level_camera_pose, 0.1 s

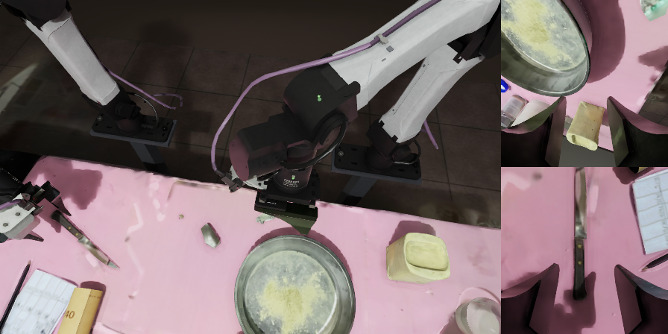R -394 565 187, 48 80 -36, -59 -1 -81, 60. L 94 514 183, -6 95 -30, 17 31 94, 45. Camera 637, 0 87 49, 100 0 0
R402641297548580464441499419060 L524629296494595470517531594045

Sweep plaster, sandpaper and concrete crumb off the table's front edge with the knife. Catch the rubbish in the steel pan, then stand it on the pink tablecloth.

R402641297548580465441500419060 L524629296495595471517530594045
